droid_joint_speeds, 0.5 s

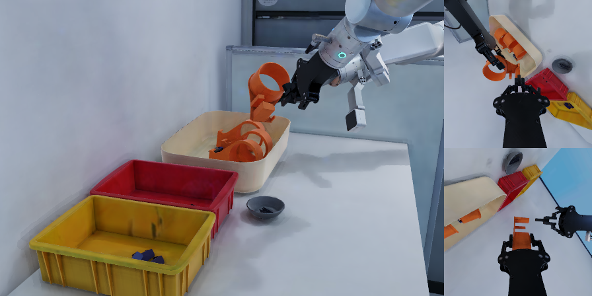R joints 51 67 -69 -93 -76 -10 -25, 534 -177 211, 62 76 -18, -54 58 61, 48. L joints -116 20 118 -102 -13 21 -26, 499 -85 229, 56 -48 -68, -30 65 -70, 8. Camera 339 814 453, 30 -89 -35, -95 -32 0

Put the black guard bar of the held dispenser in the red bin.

[-0.04, -0.02, 0.07, 0.03, 1.25, -0.50, 0.40, 0.94, 0.25, 0.20, -0.08, -0.07, -0.21, 0.30, 0.26, 1.00]
